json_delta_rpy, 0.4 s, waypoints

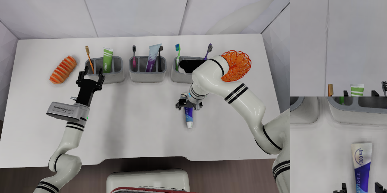R 357 -159 73, -4 -1 -100, -2 -100 1, 57. L 465 199 189, 98 -21 -8, -20 -98 3, 48. Camera 151 21 877, 30 -1 -95, -2 -100 1

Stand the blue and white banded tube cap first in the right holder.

{"right": {"position": {"x": 30.8, "y": -17.8, "z": -46.7}, "rotation": {"roll": 0.5, "pitch": 0.0, "yaw": -1.7}, "grip": 0.94}, "left": {"position": {"x": -0.1, "y": 0.2, "z": 0.0}, "rotation": {"roll": 0.0, "pitch": 0.0, "yaw": 0.1}, "grip": 0.80}}
